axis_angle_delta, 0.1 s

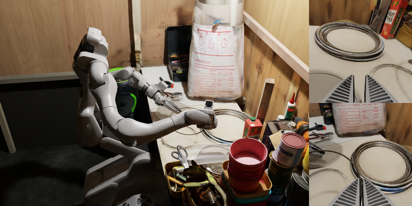R 408 -217 200, 29 72 -63, 93 -37 0, 4. L 310 60 76, 75 -44 -50, -38 -90 22, 21. Base. Camera -46 -1510 1237, 11 82 -56, 99 -13 0

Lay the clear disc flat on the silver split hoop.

right position: 0.0 0.0 0.0; rotation: -0.52 0.08 -0.85 0.1; gripper: 0.0
left position: -1.3 2.4 -0.1; rotation: -0.81 0.40 0.43 8.1; gripper: 2.3
